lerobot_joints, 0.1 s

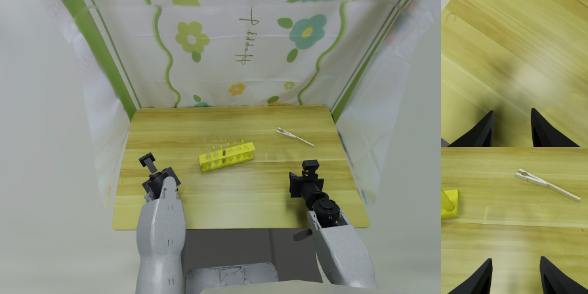R joints 27 -7 1 111 -8 -28 -4, 448 -247 124, 82 -1 -57, -1 -100 0, 44. L joints -14 -3 -1 -111 46 54 -59, 452 242 135, 41 24 -88, 51 -86 1, 34. Torso joints -160. Base. Head -5 60. Camera 163 54 865, 49 -4 -87, -8 -100 0
{"right_j1.pos": 27.0, "right_j2.pos": -7.2, "right_j3.pos": 0.6, "right_j4.pos": 110.7, "right_j5.pos": -8.2, "right_j6.pos": -28.2, "right_j7.pos": -4.0, "right_grip.pos": 49, "left_j1.pos": -14.2, "left_j2.pos": -3.3, "left_j3.pos": -1.0, "left_j4.pos": -111.2, "left_j5.pos": 46.4, "left_j6.pos": 54.1, "left_j7.pos": -59.1, "left_grip.pos": 38, "t1.pos": -160.2, "forward.pos": 0.0, "left.pos": 0.0, "turn_left.pos": 0.0, "pan.pos": -4.6, "tilt.pos": 60.3}

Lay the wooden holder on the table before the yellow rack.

{"right_j1.pos": 27.0, "right_j2.pos": -7.2, "right_j3.pos": 0.6, "right_j4.pos": 110.7, "right_j5.pos": -8.2, "right_j6.pos": -28.2, "right_j7.pos": -4.0, "right_grip.pos": 50, "left_j1.pos": -14.2, "left_j2.pos": -3.3, "left_j3.pos": -1.0, "left_j4.pos": -111.3, "left_j5.pos": 46.4, "left_j6.pos": 54.1, "left_j7.pos": -59.1, "left_grip.pos": 38, "t1.pos": -160.2, "forward.pos": 9.8, "left.pos": 2.7, "turn_left.pos": 0.2, "pan.pos": -4.6, "tilt.pos": 60.3}
